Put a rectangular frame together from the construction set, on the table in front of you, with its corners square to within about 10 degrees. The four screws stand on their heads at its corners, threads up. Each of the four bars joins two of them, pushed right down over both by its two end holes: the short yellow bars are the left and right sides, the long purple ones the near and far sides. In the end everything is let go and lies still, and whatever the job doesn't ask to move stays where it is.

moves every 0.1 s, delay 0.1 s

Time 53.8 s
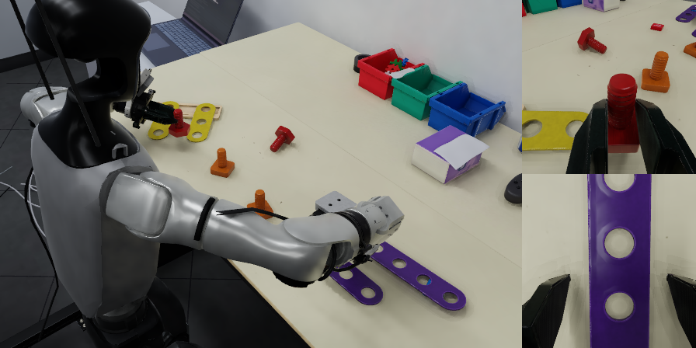C539 R531674406474591532579501562072e511616361 L453657497596523484484499401020e396628464

R499506497499500500460
R499503497499500500460
R498504497499500501460
R499504496498500501472
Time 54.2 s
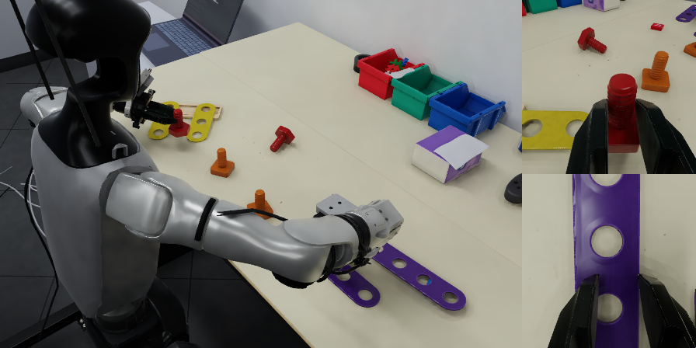C539 R532675407475591534579499561020e511617361 L452657497596524484484499401020e396628464

R497504496498500501490
R496497496
R497488496
R489477510502502504500
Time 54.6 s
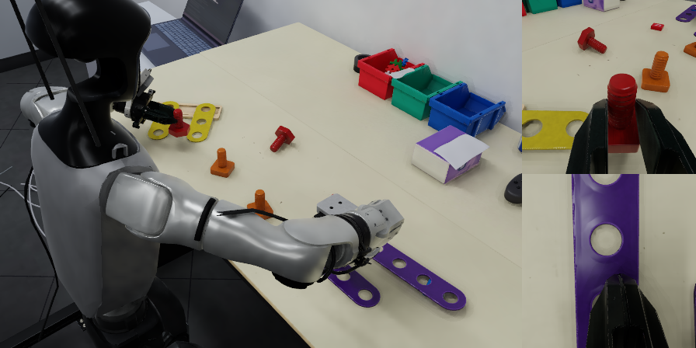C539 R533674405475591532580500561000e511616361 L452657497596524484484499401020e396628464

R480468527508504506500
R473473536510506508500
R473481536509506508500
R473487536508506508500
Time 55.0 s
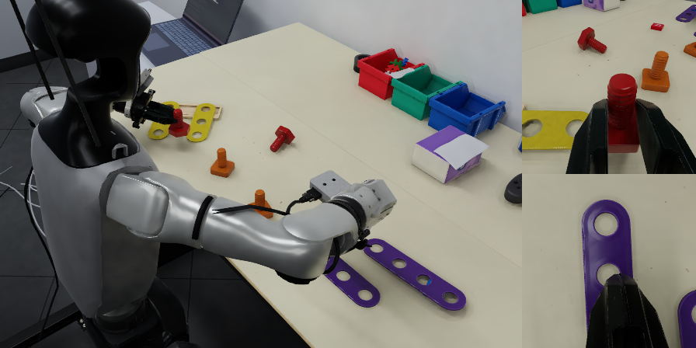C539 R527666414472587540582501557000e511613360 L452657497596524484484499401020e396628464

R480491526505504506500
R480491524503503505500
R478490527502503504500
R472489533503503505500
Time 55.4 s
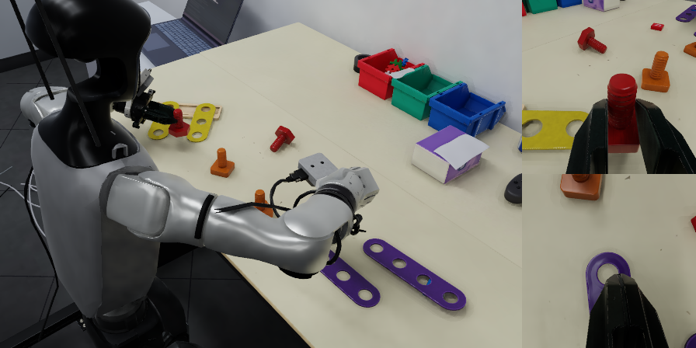C539 R520663423468582547585503552000e512613363 L452657497596524484484499401020e396628464

R480493523502503504500e501507511
R480493522500502502500e501507514
R478491525499502501500
R473490530
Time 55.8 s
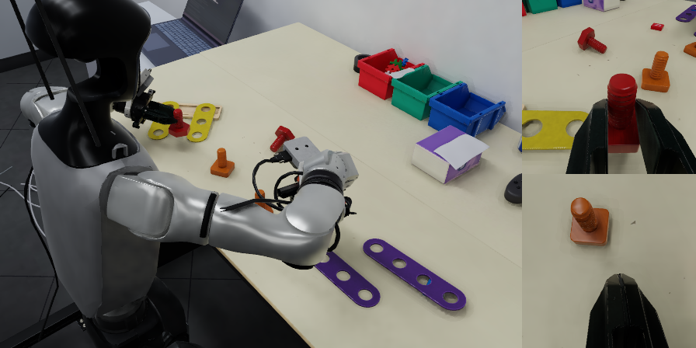C539 R512660432466580549587507549000e512615368 L452657497596524484484499401020e396628464

R481493520
R480494519497500498500
R477494522495500496500
R469492529494498495500
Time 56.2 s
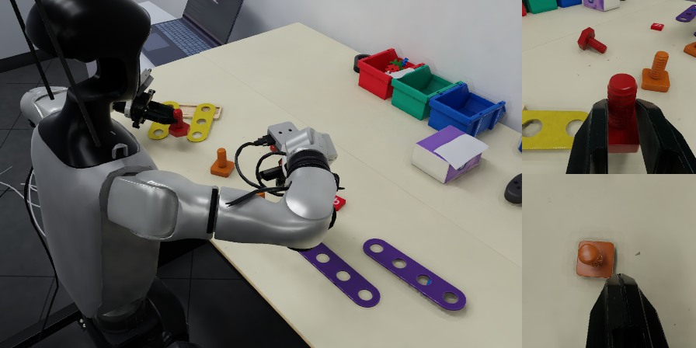C539 R505658441468582547587506548000e512615376 L452657497596524484484499401020e396628464

R480496518495500496500
R484498515495500495500
R485499515495500494500
R481498519495498493500
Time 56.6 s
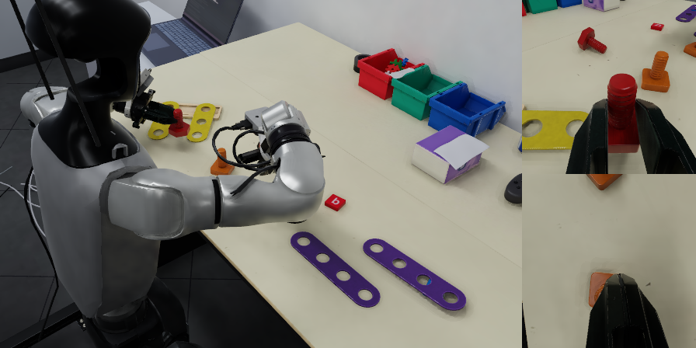C539 R497656448472586542587505549000e510614387 L452657497596524484484499401020e396628464

R485500514494499494500
R490501511495500495500
R494501507497500496500
R496502506498500497500
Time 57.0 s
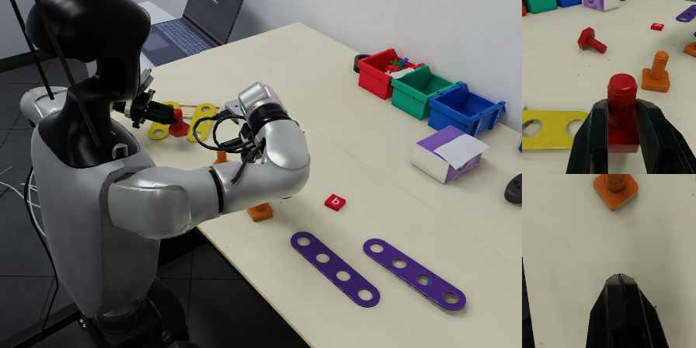C539 R490656453475590536586503552000e506612396 L452657497596524484484499401020e396628464

R496502506
R494502507
R496502507
R496501507
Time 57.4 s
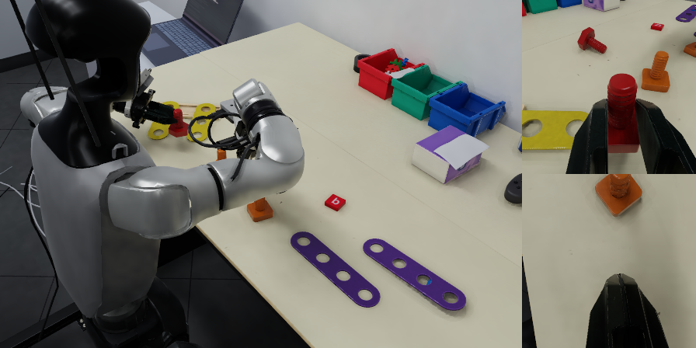C539 R488657455476591535586503551000e504612399 L452657497596524484484499401020e396628464

R497501506
R497501506500499497500
R499500504
R500500503
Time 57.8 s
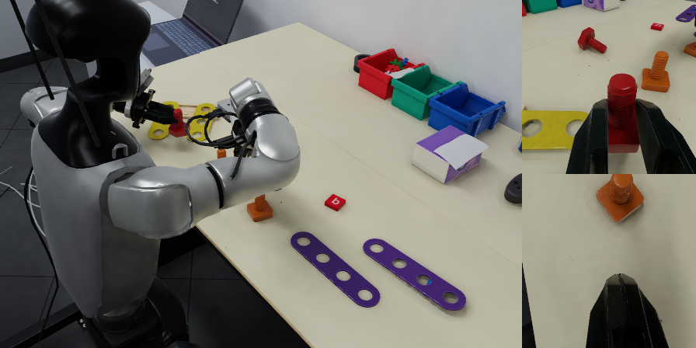C539 R487658457477591534586503551000e503612401 L452657497596524484484499401020e396628464

hold
hold
hold
hold
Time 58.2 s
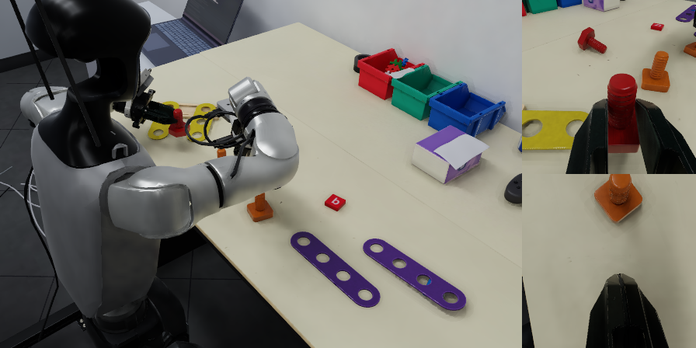C539 R487658457477591534586502551000e503612401 L452657497596524484484499401020e396628464

hold
hold
hold
hold
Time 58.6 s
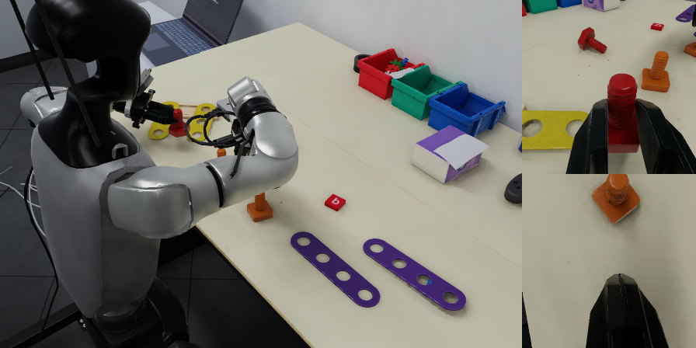C539 R487658457478591535586501551000e503612401 L452657497596524484484499401020e396628464

R508500487497495499540
R517500475494491498540
R524501466492488497540
R514502477494491498540
R514503477494491498529
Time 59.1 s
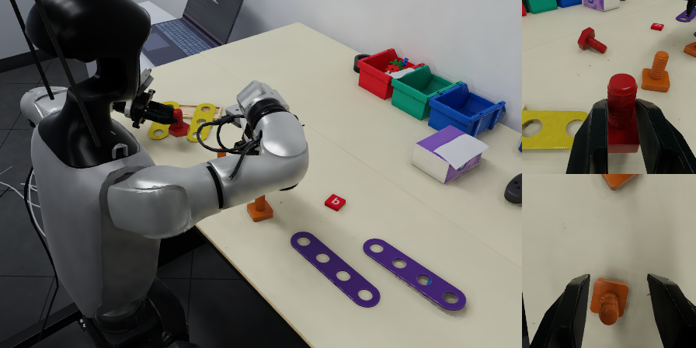C539 R494657450479594527581501558050e506608396 L452657497596524484484499401020e396628464

R517503473494491498515
R524503466493490497500
R516503476495492498500
R516503476495492498500
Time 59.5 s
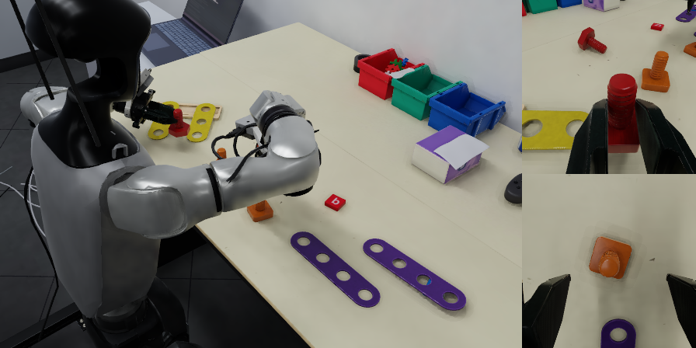C539 R500658440479596518575504566072e509605390 L452657497596524484484499401020e396628464

R519503473495493498500
R526502467495493498500
R517502477497494499500
R517503477498496499500
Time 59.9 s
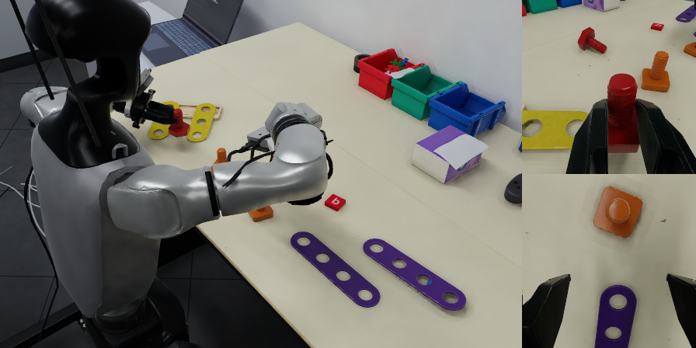C539 R508659430481598511569505572072e512603382 L452657497596524484484499401020e396628464

R520504473498498499500
R526505467
R518504476
R517505477500501500500
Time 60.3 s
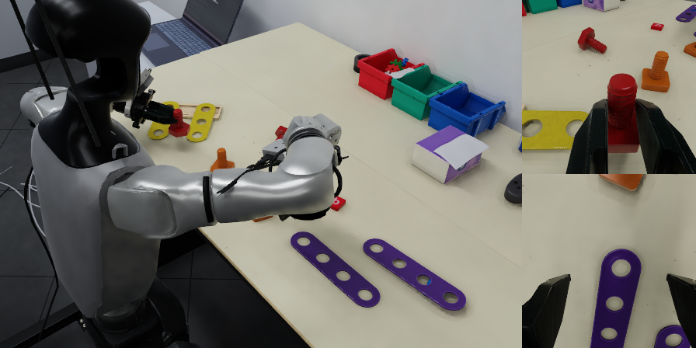C539 R516659421482598509568505573072e513602374 L452657497596524484484499401020e396628464

R521505475501504500500
R525506470501506500500
R519505478501504500500
R516504482502504501500
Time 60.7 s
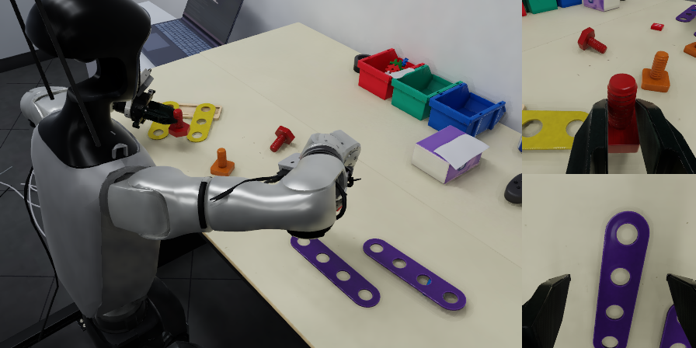C539 R522661414483598511571504570072e512603368 L452657497596524484484499401020e396628464

R514504484503505501500
R515504484503506501500
R512503488503505501500
R510502491503505501500
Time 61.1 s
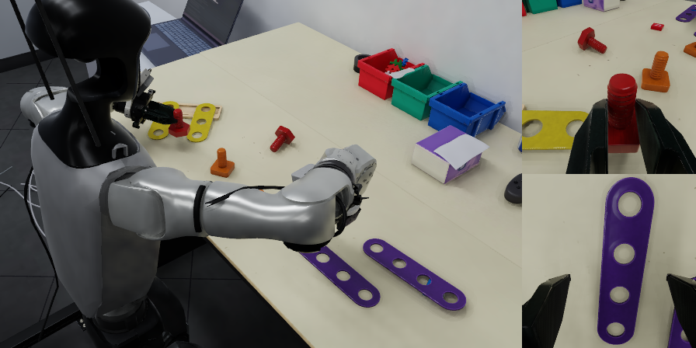C539 R526662408483598514574503567072e512603363 L452657497596524484484499401020e396628464

R508502492502505501500
R507501493502504501500
R507501494502504501500
R507501493502504501500
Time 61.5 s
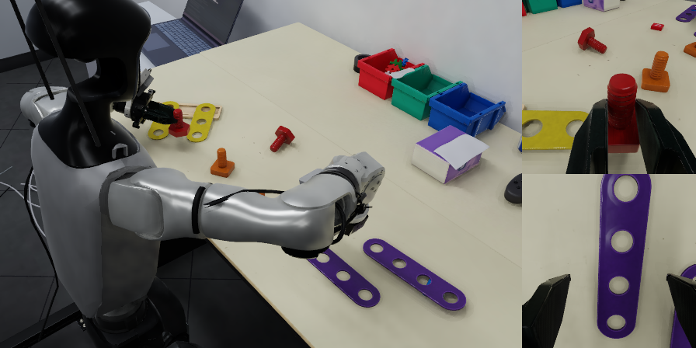C539 R529662406484597516576502565072e511604361 L452657497596524484484499401020e396628464

R506502493502504501500
R504501495502503501500
R503501497501503501500
R502500499
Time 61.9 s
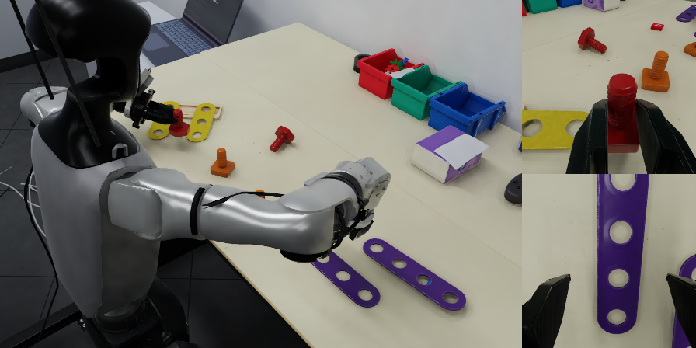C539 R530663404484597517577501564072e511604360 L452657497596524484484499401020e396628464

R501500498
Re500505497
Re500505497
hold
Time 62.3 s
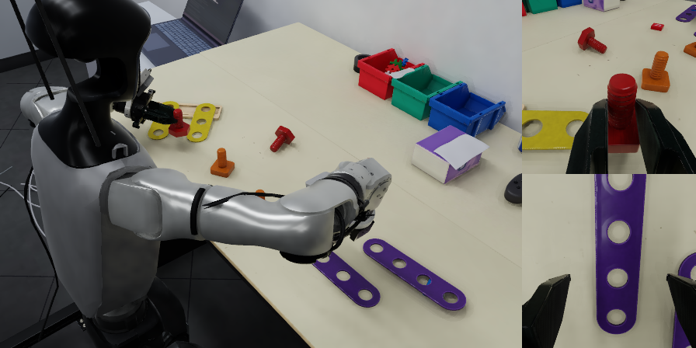C539 R531663404484597518578501562072e511604360 L452657497596524484484499401020e396628464

hold
hold
hold
hold
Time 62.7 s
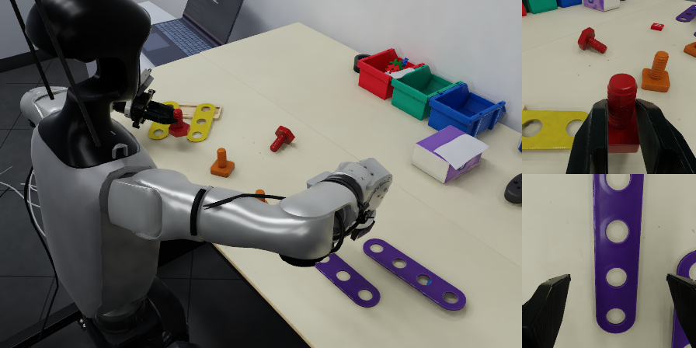C539 R531663404484597518579501562072e511605360 L452657497596524484484499401020e396628464

hold
hold
R500504500
R500506501
R500507501
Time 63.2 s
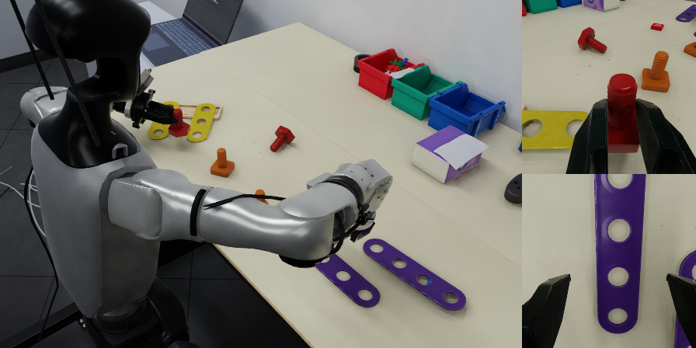C539 R531663404484597518579502561072e511605360 L452657497596524484484499401020e396628464

R500508502
R500509501
R500509502
R501509501
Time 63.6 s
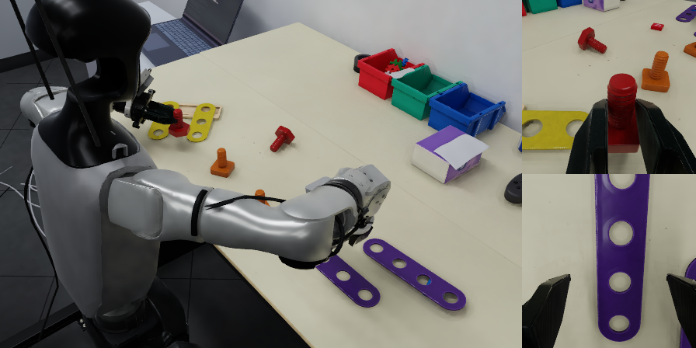C539 R530666404483597518579502562072e511606360 L452657497596524484484499401020e396628464

R501509501
R501508500
R500508500
R500509501
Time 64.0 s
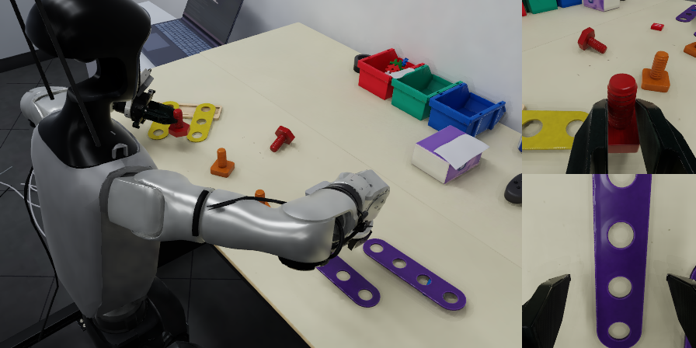C539 R530668404483597518579502561072e512608361 L452657497596524484484499401020e396628464

R500509501
R501509501
R501509500
R500509500
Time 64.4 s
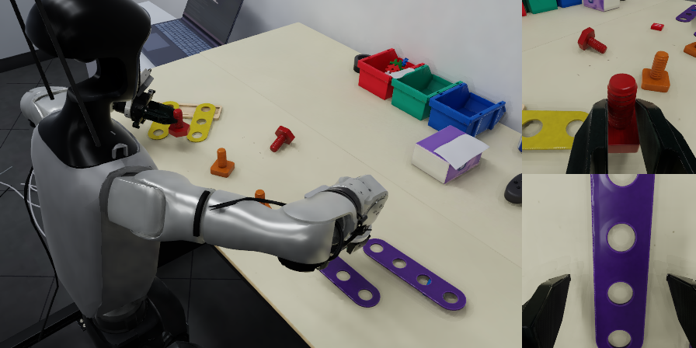C539 R530671405483597519579502561072e512609361 L452657497596524484484499401020e396628464

R500509500
R501509500
R501509500
R501507499
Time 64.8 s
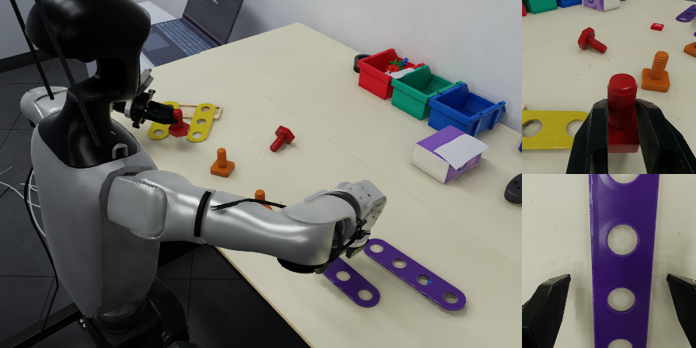C539 R530674405483597519579502561072e512610362 L452657497596524484484499401020e396628464

R501505499
R500504499
R500505500
R500505500
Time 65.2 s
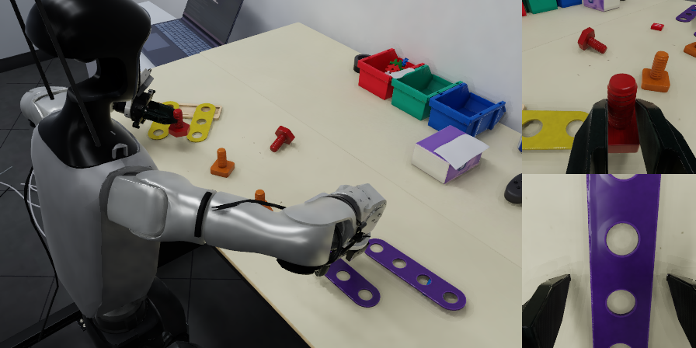C539 R530675405483597519579502561072e512611362 L452657497596524484484499401020e396628464

R500505500
R501504499
R500505499
R500505500
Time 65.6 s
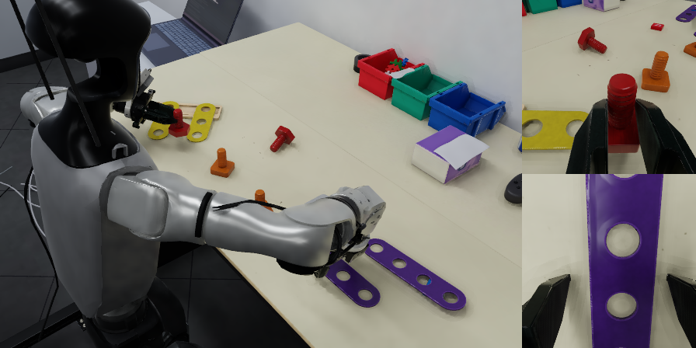C539 R530676405483597519579502561072e512612362 L452657497596524484484499401020e396628464

R500505500
R500505500
R500505499
R500500500
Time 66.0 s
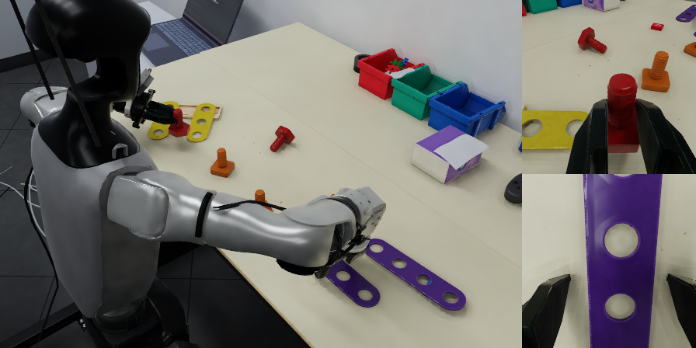C539 R530676405484597519579501561072e512612362 L452657497596524484484499401020e396628464

R500500500500500500500
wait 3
R500502500
R499503500
R499504500
R499504500500500500460
R499504500500500500460
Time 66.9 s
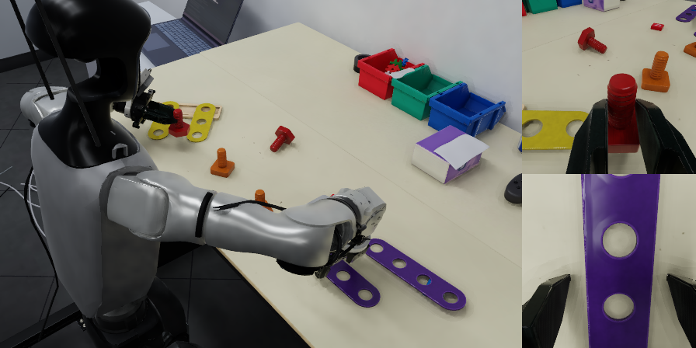C539 R531676405484597520579500561066e512612363 L452657497596524484484499401020e396628464

R498504499499500501460
R498504498499500501460
R498504498499500501460
R498504498499500501460
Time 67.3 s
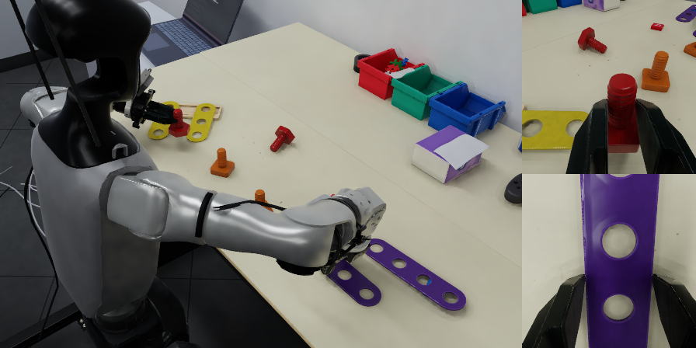C539 R531676406485597521579499561049e512612363 L452657497596524484484499401020e396628464

R497504498
R497504498
R497504498
R498504498
R498505498
R498504498
R498504498
R497504498
R497503498
R497503498
R500500500500500500490
R500500500
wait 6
R500495500
R500489500
R498477505502500501490
R496467511504501502490
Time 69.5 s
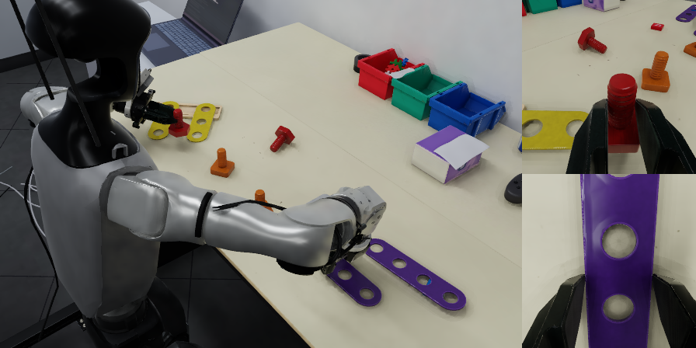C539 R531675405485597520580500561049e512611362 L452657497596524484484499401020e396628464

R487470523508503505490
R480479532510504507490
R476485535512505508490
R476486538512505507490
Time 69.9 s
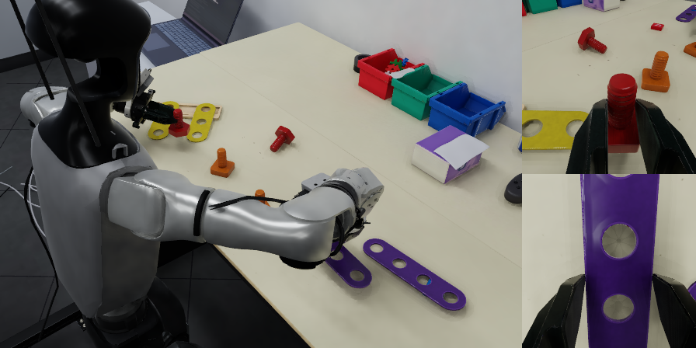C539 R526667411480594527582501557049e512608362 L452657497596524484484499401020e396628464

R476485539511505507490
R474486539510504507490
R475485538508504506490
R474485538506504505490
